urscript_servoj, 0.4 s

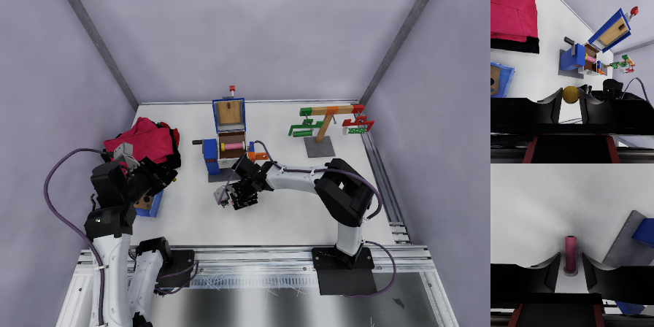R joints 53 110 67 -26 -21 -61, 221 42 24, -7 51 -86, 89 42 17, 45. L joints 11 35 44 -41 25 -30, 222 258 238, 84 -27 -47, 10 -78 62, 34. Camera -114 14 860, 51 1 -86, -1 -100 -2
servoj([0.9187, 1.9177, 1.1773, -0.4494, -0.3723, -1.0684]) # right
rq_move(118) # right
servoj([0.1993, 0.6091, 0.7686, -0.7171, 0.4345, -0.5163]) # left
rq_move(153) # left

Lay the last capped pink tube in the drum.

servoj([0.9199, 1.9164, 1.1724, -0.4436, -0.3631, -1.0638]) # right
rq_move(255) # left
